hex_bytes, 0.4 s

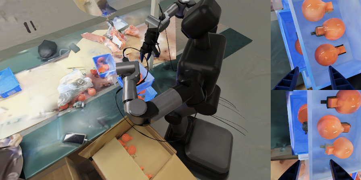R 67 852 899, -20 97 -15, -81 -25 -53, 44. L -27 851 722, 4 87 50, 92 -22 32, 45. Camera 1148, 0 81 59, 100 0 0

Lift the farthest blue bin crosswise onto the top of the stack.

done
